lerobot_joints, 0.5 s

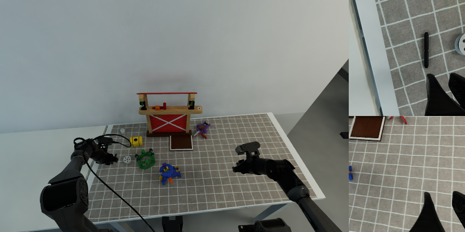R joints 5 57 -36 7 41 -7, 243 -271 167, 52 8 -85, 17 -99 1, 26. L joints 14 98 -61 -12 46 30, 353 352 57, 23 -9 -97, -25 -97 3, 22. Camera -101 43 889, 67 -4 -75, -6 -100 0
{"right_j1.pos": 5.3, "right_j2.pos": 56.7, "right_j3.pos": -36.3, "right_j4.pos": 7.2, "right_j5.pos": 41.1, "right_j6.pos": -7.5, "right_grip.pos": 26, "left_j1.pos": 13.9, "left_j2.pos": 97.6, "left_j3.pos": -60.6, "left_j4.pos": -11.7, "left_j5.pos": 45.7, "left_j6.pos": 29.8, "left_grip.pos": 22}

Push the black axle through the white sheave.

{"right_j1.pos": 5.3, "right_j2.pos": 56.7, "right_j3.pos": -36.3, "right_j4.pos": 7.2, "right_j5.pos": 41.1, "right_j6.pos": -7.5, "right_grip.pos": 25, "left_j1.pos": 13.8, "left_j2.pos": 98.7, "left_j3.pos": -60.9, "left_j4.pos": -10.9, "left_j5.pos": 43.4, "left_j6.pos": 30.8, "left_grip.pos": 21}
